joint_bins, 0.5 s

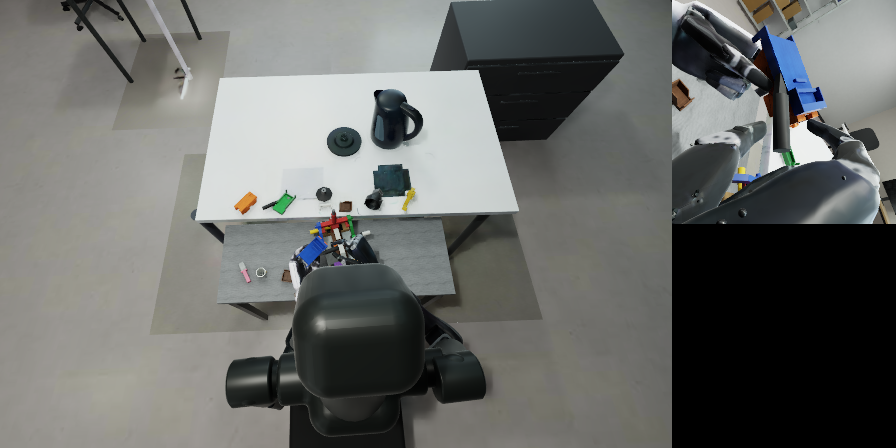R joints -14 -17 38 -11 -30 -14 -24, 357 39 157, 25 95 -17, 51 2 86, 33, tips -2 98 167, -3 153 182, -10 98 117, -31 99 119, -48 100 120. L joints 6 5 -30 -11 5 -21 42, 354 107 151, 59 -68 42, 66 72 24, 40, tips -7 108 159, -6 172 168, 8 110 110, 33 113 109, 41 114 111. Camera 40 24 1092, 40 1 -92, -2 -100 -2

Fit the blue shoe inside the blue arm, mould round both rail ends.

118 123 146 132 131 136 114 114 128 128 128 128 128 128 128 128 128 128 128 128 128 128 128 128 128 128 128 128 128 128 0 128 128 128 128 128 128 128 128 128 128 128 128 128 128 128
